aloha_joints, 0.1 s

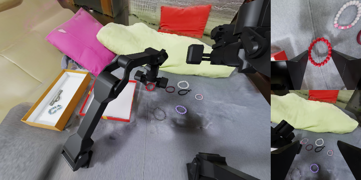R joints 1 70 74 -44 0 0, 354 -224 299, 77 1 -63, 1 -100 0, 86. L joints -33 139 117 -61 -2 -17, 422 -35 25, 13 -3 -99, -27 -96 0, 48. Camera -45 4 570, 61 7 -79, 11 -99 0
[-0.579, 2.425, 2.047, -1.067, -0.042, -0.299, 0.56, 0.020, 1.217, 1.299, -0.766, 0.003, 0.006, 1.00]

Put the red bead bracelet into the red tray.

[-0.554, 2.347, 2.047, -1.139, -0.039, -0.272, 0.51, 0.020, 1.217, 1.299, -0.766, 0.003, 0.006, 1.00]
